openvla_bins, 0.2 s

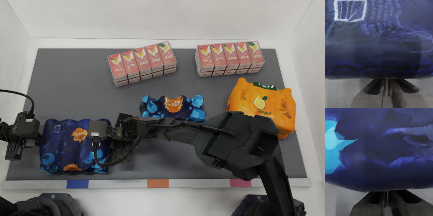R -159 122 821, -50 36 78, 1 -90 43, 0. L -392 116 815, 49 38 78, -2 90 -43, 0. Camera 852, 1 -42 -91

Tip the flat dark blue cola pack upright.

134 133 129 126 131 128 0 120 132 126 130 123 126 0
